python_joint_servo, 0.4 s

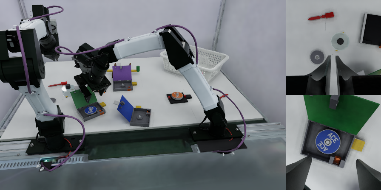R joints 71 126 107 -39 15 23, 203 182 87, 40 41 -82, 69 -72 -2, 75. L joints 7 68 63 -34 1 0, 337 347 217, 76 8 -64, 10 -99 0, 12. Camera -575 52 607, 82 -9 -56, -11 -99 0
right.servo_j([1.240, 2.198, 1.875, -0.675, 0.257, 0.398])
right.gripper.move(0.075)
left.servo_j([0.117, 1.180, 1.102, -0.596, 0.011, 0.007])
left.gripper.move(0.012)

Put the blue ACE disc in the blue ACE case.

right.servo_j([1.266, 2.291, 1.912, -0.614, 0.287, 0.397])
right.gripper.move(0.076)
